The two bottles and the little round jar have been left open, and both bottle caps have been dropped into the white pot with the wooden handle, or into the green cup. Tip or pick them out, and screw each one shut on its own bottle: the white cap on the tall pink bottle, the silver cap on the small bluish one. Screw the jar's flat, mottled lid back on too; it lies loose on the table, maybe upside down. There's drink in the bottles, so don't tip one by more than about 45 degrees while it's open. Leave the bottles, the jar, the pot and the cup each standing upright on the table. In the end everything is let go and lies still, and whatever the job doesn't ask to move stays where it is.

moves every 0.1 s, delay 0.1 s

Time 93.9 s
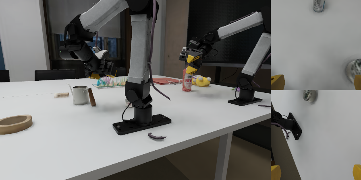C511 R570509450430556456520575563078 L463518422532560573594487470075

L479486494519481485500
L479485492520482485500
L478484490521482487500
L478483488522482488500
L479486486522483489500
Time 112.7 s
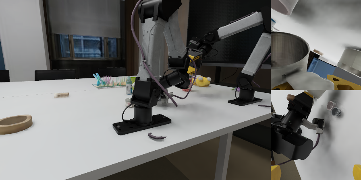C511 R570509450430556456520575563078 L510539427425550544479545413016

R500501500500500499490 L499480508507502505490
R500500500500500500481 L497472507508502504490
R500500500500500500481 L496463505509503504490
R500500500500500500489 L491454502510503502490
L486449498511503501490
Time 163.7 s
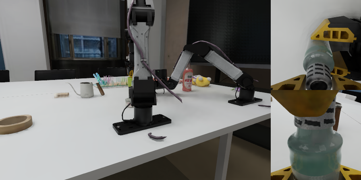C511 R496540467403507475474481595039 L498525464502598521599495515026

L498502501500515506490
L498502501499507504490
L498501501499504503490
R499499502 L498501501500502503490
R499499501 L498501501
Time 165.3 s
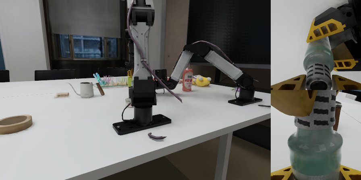C511 R496540467403507475474481595039 L498525464501598521594506467026

L498500501499569517490
L498500501499571517490
L498500501499572517490
L499500501499574518490
R502500498499497500490 L501501500498559515490
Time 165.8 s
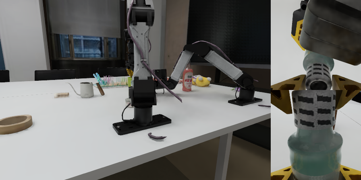C511 R495540468402507479478480595039 L497525465501598522551518416027

R504501495498494500490 L503501499498545511490
R504501493498494500490 L504501498498531508490
R504501492498494500490 L505501498498522506490
R504501493498494500490 L505501498498516504490
R504501493498494500490 L505501498498513504490
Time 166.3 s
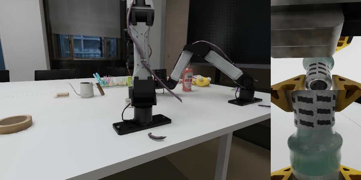C511 R495540468402507480479479596039 L497525465500598522517522404026

R504501493498494500490 L505501498498512503490
R504501493498494500490 L505501498498511503490
R504501493499494500490 L505501498498511503490
R503501493499495500490 L505501498498511503490
R503501494499496500490 L504501498498510503490
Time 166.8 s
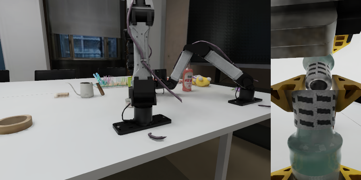C511 R495540468403507479478480595039 L497525465501598522516521404026

R502501494499496500490 L504501498498510504490
R502501494499496500490 L504501498498510504490
R502501494499496500490 L504501498498510504490
R502501494499496500490 L504501498498510504490
R502501494499496500490 L504501498498510504490
R502501495499496500490 L503501499498509504490
R502501495 L503501499498509504490
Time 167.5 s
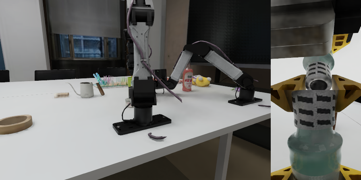C511 R495540467403507477476481595039 L497525465502598521515521403026

R501501496 L503501499498509504490
R501501497 L502501500499509504490
R501500498 L502501500499509504490
L502501500499510504490
L502501500499509504490
L502501500499509504490
L502501500499509504490
L502501500499509504490
L502501500499509504490
L502501500499520507490
L502501501499531509490
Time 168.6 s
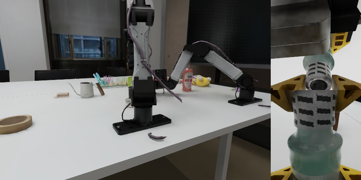C511 R496540467403507475475481595039 L497525464502598521515520403026

L502501501499540511490
L502501501499547513490
L502501500498540511490
L502502500498532509490
L502501500499523507490
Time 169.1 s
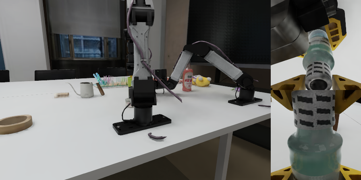C511 R496540467403506475474481595039 L497525464502598521485521403026

L502502500498518506490
L502502500498514506490
L502502500499512505490
L502501500499512505490
L502502500498512505490
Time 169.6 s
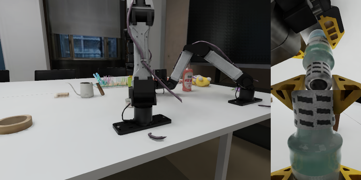C511 R496540467403506475474481595039 L497525464502598521479521404026

L502502500498511505490
L502502500498511505490
L502502500498511505490
L502501500499511505490
L502501500499511505490
L502502500498515506490
L502502500498520507490
L502501500499519507490
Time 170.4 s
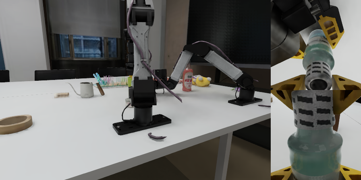C511 R496540467403506475474481595039 L497525464502598521477521405026

L502501500498517506490
L502502500498510505490
L502501500499505504490
L502497499499504504490
L502492498498504504490
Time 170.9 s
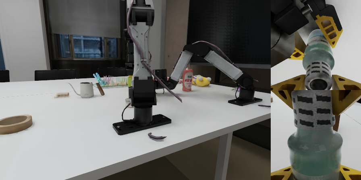C511 R496540467404506474474481595039 L497525464502598521472521406026

L502492498499504504490
R500501502 L501492501500505504490
R499501503 L501492502500506504490
R499501503 L501492502500506504490
R499501503 L501492502501506504490
R499501503 L501492503501506504490
R499501503 L502492503501506504490
R499501503 L502492503501506504490
R499501503 L501492503501506504490
R499501503 L501492503501506504490
R499501503 L502492502500506504490
R499501503 L502492503501506504490
R499501503 L501492503501506504490
R500501503 L502492503501506504490
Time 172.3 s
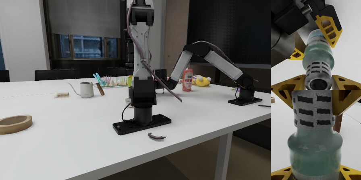C511 R496540466404506473472481594039 L497525463502598520473519406026

R500501503 L502492503501506504490
R500501502 L502492503501505504528
R500501502 L502492503501505503528
R500502502 L504492503501504502517
R499502503 L507492504501503500500
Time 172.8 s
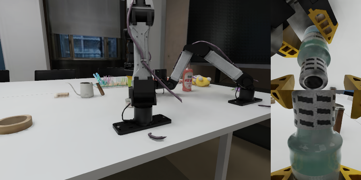C511 R496539466404506473472481594039 L495525463497598518469516406053

R499502503 L508492505502503499500
R499502503 L509492506502503498500
R499502503 L510487505502502498500
R499502503 L510482504502502497500
R499502503 L511471503503502497500
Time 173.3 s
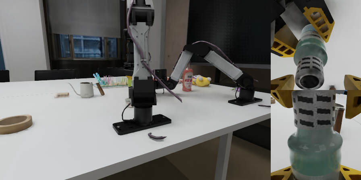C511 R496539466404506473472481594039 L495525461496599515468513406053

R500502503 L511460504505502498500
R499501504496502499490 L518466494505502497500
R499501506492502499490 L524475482505502497500
R499501506491502499490 L523479482505501497500
R499504507488502499490 L528488478503501496500
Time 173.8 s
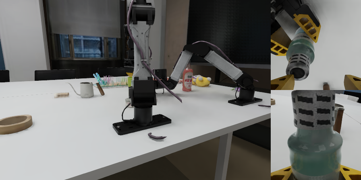C511 R496539466404505473472483595039 L496520456497599513468511406053

R500509509486501498490 L530497476502500496500
R500514510484501497490 L532504472501500496500
R502522509486501495490 L535507481501499496500
R503531508489501494490 L537510488500499496500
R503536505492501493490 L539515492499498496500
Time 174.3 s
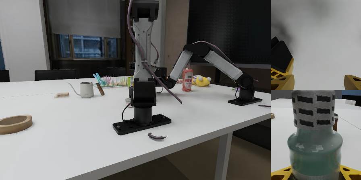C511 R494533468404499474474494596039 L505526444498600508466507406053

R503534504494500494490 L538516492498498497500
R503530504496501495490 L535514493498497497500
R503527504496501496490 L531512495498497497500
R503527504497500496490 L527511496498497497500
R503528504497500495490 L524508498499498497500
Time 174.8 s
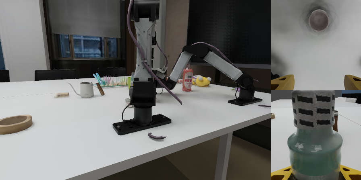C511 R494535468403499474474497596039 L515535440498600502466502406053

R504528504497501495490 L521504499500498497500
R504528504497501495490 L519502500500499497500
R504528504496501495490 L518501500
R504528504497501495490 L518502500500499497500
R504528504497501494490 L518501499
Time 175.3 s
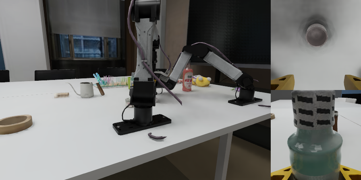C511 R494535468404498474474497596039 L518539438498600500467499405053

R504528504497501494490 L518501499500499498500
R504528504497501495490 L518501500
R504528504497501495490 L516499501
R504528504497501494490 L514497502501500497500
R504528504497501494490 L513496503501500497500
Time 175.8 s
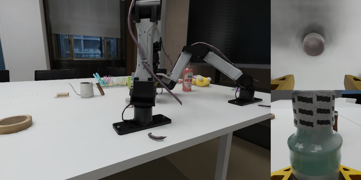C511 R494535468404498474474497596039 L520541437497600498468497405053

R504528504497501495490 L513495503501500497500
R504528504497501495490 L513495504502500497500
R504528504497501494490 L513495504502500497500
R504528504497501495490 L513495504502500497500
R504528504497501495490 L513494504502500497500
R504528504497501495490 L513494503502500497500
R504528504497501495490 L513495503502500496500
R504528504497501494490 L513495503502500496500
R504528504497501494490 L513494504502500496500
R504528504497501495490 L513494504502500496500
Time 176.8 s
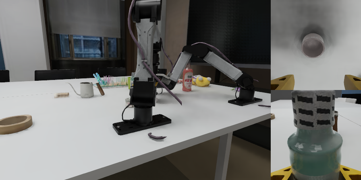C511 R494535468404498474474497596039 L520541436497600498468497405053

R504528504497501495490 L514493504502500496500
R504529504497501494490 L514493504502500496500
R500500500500500500490 L500500500500500500500
hold
L503499501
L506496504
L507495505502501498500
